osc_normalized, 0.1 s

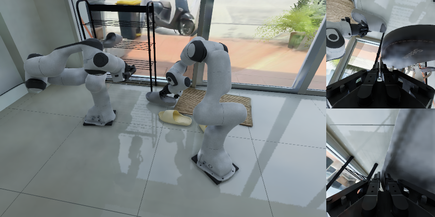R 406 147 85, 23 76 -60, -89 -8 -44, 9. L 114 211 389, 83 16 -53, -33 91 -24, 4. Camera -754 -495 894, 71 38 -59, 48 -88 0

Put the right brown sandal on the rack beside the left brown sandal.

[-0.007, 0.031, -0.023, 0.000, 0.000, 0.000, 1.00, 0.049, 0.056, 0.042, 0.010, 0.010, 0.019, 1.00]
